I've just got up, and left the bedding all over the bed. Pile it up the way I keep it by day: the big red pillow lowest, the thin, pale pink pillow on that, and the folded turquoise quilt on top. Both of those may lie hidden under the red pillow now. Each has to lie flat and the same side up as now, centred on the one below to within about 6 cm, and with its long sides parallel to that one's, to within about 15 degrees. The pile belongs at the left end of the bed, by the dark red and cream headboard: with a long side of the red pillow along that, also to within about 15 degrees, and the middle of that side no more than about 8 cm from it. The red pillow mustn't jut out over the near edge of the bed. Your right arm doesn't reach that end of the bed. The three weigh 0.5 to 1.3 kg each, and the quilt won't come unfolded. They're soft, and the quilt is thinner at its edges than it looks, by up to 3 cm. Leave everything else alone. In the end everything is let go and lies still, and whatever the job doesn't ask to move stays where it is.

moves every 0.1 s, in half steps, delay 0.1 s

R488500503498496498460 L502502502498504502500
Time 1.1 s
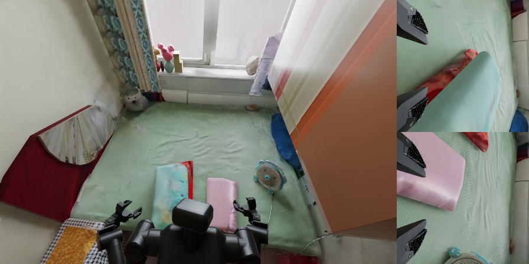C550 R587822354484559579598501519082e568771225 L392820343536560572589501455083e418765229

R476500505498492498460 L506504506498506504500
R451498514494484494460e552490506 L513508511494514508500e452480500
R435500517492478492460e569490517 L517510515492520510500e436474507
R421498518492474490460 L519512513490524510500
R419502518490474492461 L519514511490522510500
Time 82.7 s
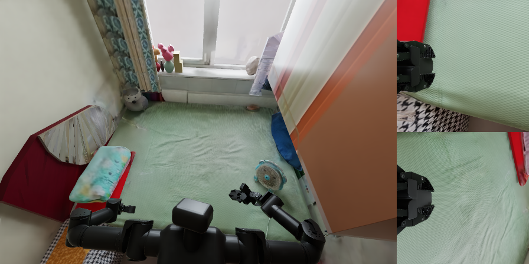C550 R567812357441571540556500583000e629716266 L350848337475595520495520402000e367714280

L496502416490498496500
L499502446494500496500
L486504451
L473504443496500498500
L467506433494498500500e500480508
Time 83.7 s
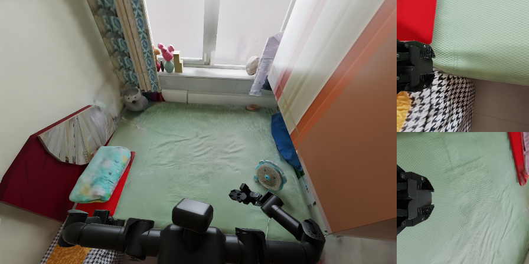C550 R567812357441571540556500583000e629716266 L338850313478596515497515401000e366706279

L454506496
L464508498
L470508499
L474506501
L480504505
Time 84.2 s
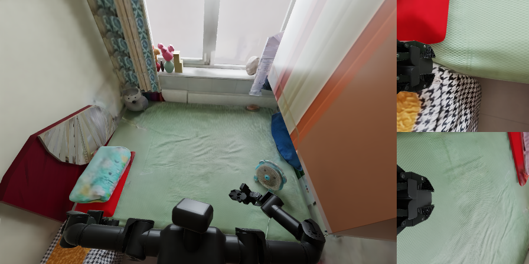C550 R567812357441571540556500583000e629716266 L328851313478596515497514401000e366710279

L484504505
L488502505
L492502504
L492502504
L492502506
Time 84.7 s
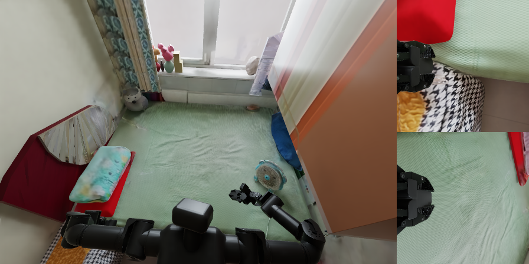C550 R567812357441571540556500583000e629716266 L324852313478596514497514401000e366712279

L490502506
L492502506
L498502504
hold
L502500504
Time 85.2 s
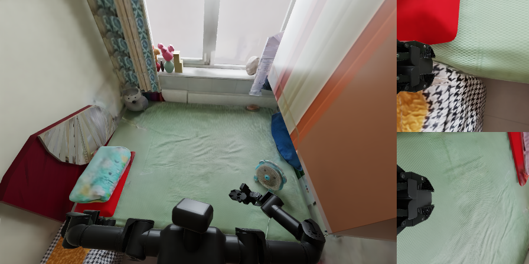C550 R567812357441571540556500583000e629716266 L322852314477596514497514401000e366714279

L502500504
L502500504
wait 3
L500500506
L503502512
L503502526
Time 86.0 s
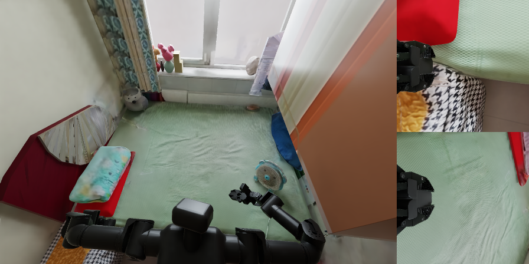C550 R567812357441571540556500583000e629716266 L323852315478596514497514401000e367714279

L502500534
L500498540
L500496548
L499492556
L499486560508500500500
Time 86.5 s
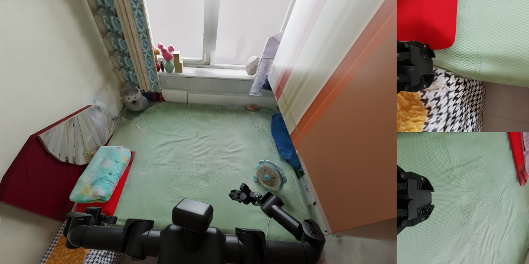C550 R567812357441571540556500583000e629716266 L323853318478597511497510401000e367717279

L497484560508500500500
L495486558508500500500
L497486556508500500500
L497486554508500500500
L497486554508500500500
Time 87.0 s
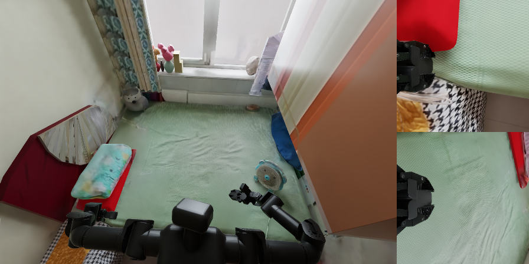C550 R567812357441571540556500583000e629716266 L322852325478597511497510401000e367720280

L499488554508500500500
L500488552508500500500
L500490548506500500500
L503490532506500500500
L505490518508500500500
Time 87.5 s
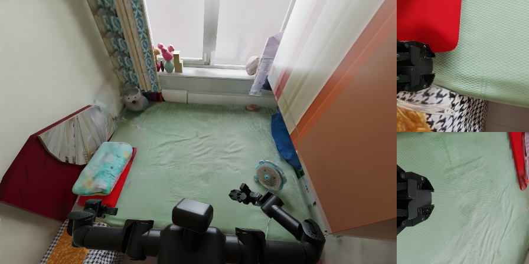C550 R567812357441571540556500583000e629716266 L321850331477597511496511401000e368721281

L506492492506500500500
L503494472
L503498468
L498500464
L501500468
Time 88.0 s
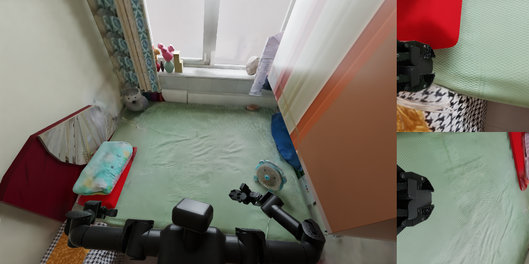C550 R567812357441571540556500583000e629716266 L322849329478596515496515401000e367717280

L499498468
L499500472
L497500476
L497500480
L497500482
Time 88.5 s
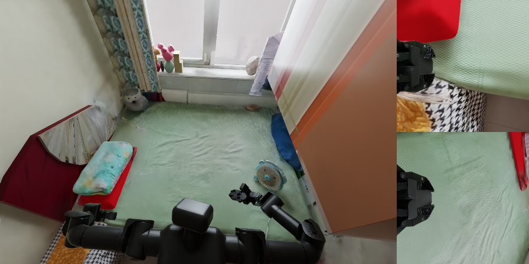C550 R567812357441571540556500583000e629716266 L322849325478596515496514401000e367714280

L497500482
L497500480
L497500482
L497500486
L498500490
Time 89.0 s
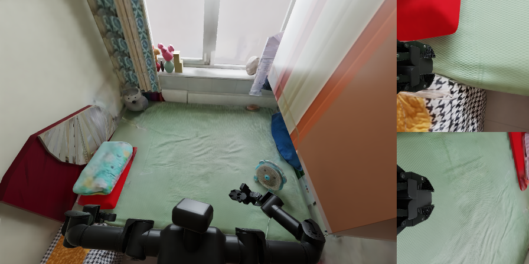C550 R567812357441571540556500583000e629716266 L322848322478596515496514401000e367713280

L498500492
L498500492
L498500492
L498500496
hold
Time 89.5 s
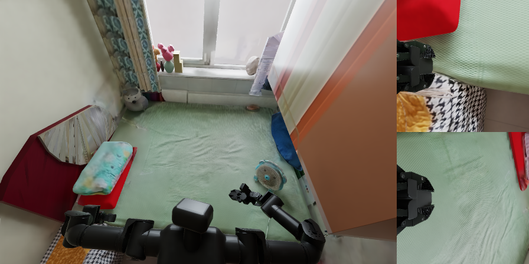C550 R567812357441571540556500583000e629716266 L322848321478596514496514401000e366712280

hold
R500500500500502500540 L506492498
R500498500500502500540 L512486495
R500498496498500500540 L528472493
R502496496498500500540 L539462488
R504494500500500500540 L550454492
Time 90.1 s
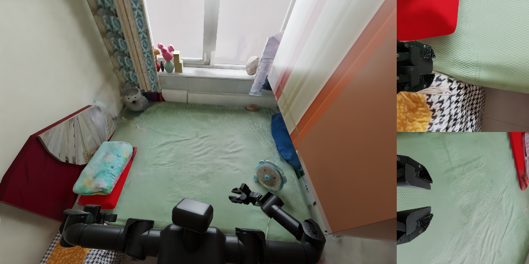C550 R567812357442571539556500583041e629716266 L326844320477596514497514401000e366707280

R502492502502500500536 L554452495
R502492502502500500523 L548460500
R502494500500500500512 L550462508502500498540
R500494498 L557460511502500498540
R500494500 L557460517502500500540
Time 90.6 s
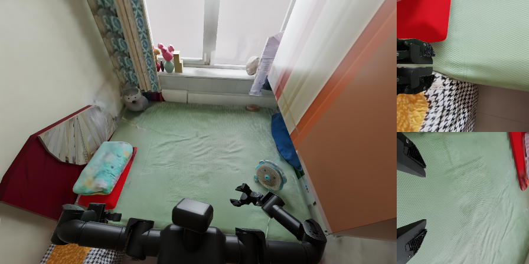C550 R568811356442571539556500583083e629714266 L338834319478596514497513401015e368693280

R502494500 L557460521500500500540
R502492500 L563460527502502498540
R502492500 L565458529502502500536
R500496500 L539474520502500500523
R500496500 L541474522502500498512
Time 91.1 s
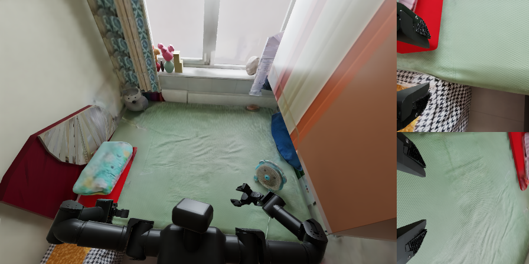C550 R569810356442571539556500583083e629713266 L352825323477597513497513401075e370684280

R500494500 L549466522
R500494500 L559464529
R500496500 L541474522e508482508
R500496500 L531478517e506484508
R500496500 L529480513
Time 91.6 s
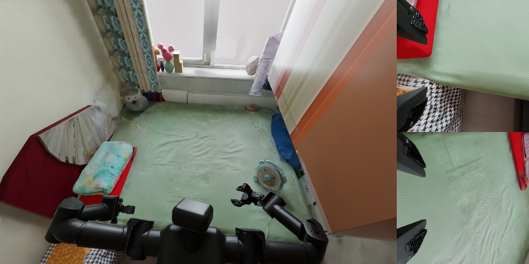C550 R569809356442571539556500583083e630712265 L362818326478597514497513401083e371680281

L531482513
R498496498 L525484515
R500496500 L519486513
L515490511
L513490511
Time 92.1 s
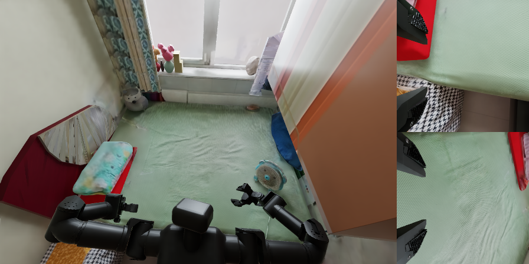C550 R569809356442571539556500583083e630711265 L368815328478597513497513401083e372678281

R502500500 L510490510
L510492510
R502500500 L510492510
L512492509
R502500498 L510492510
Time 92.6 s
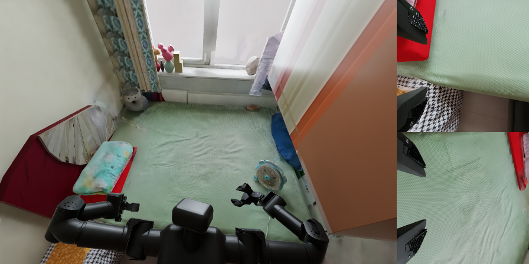C550 R569808356441571539556500583083e630711265 L370814328478597513497513401083e372678281

L504494508
L502496508
L502498506
L502498506
L502498506
L502498504
hold
